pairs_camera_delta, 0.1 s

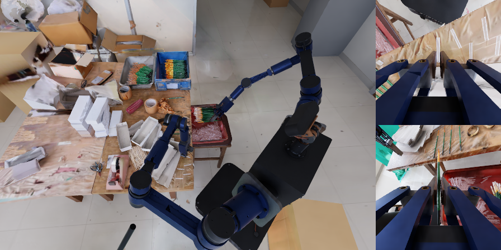R 171 -41 1276, -62 71 34, -13 -52 85, 5. L -16 190 1145, 1 60 80, -36 75 -56, 6. Camera 1077, -1 -60 -80

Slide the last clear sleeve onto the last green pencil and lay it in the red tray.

R: position x=+0 y=+0 z=+0 rotation rx=+0.0 ry=-0.1 rz=+0.0 grip=-3 | L: position x=+0 y=+0 z=+0 grip=-2
